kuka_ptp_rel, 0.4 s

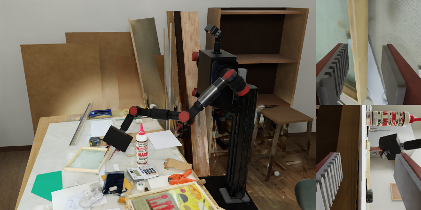R joints 97 -81 -144 -72 -1 -21 -78, 261 60 12, 59 81 0, -1 1 100, 38. L joints -135 -86 132 -52 -6 65 65, 695 364 40, 52 15 -84, -85 21 -49, 24. Camera 570 1776 849, -10 -93 -34, -99 11 0

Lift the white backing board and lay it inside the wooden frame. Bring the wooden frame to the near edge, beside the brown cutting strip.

R: PTP_REL {A1 0.68, A2 -0.27, A3 -0.11, A4 0.24, A5 0.06, A6 0.37, A7 0.32}
R: GRIP(38.2)
L: PTP_REL {A1 -0.21, A2 -0.45, A3 0.02, A4 1.48, A5 0.14, A6 -1.01, A7 -0.03}
L: GRIP(21.9)
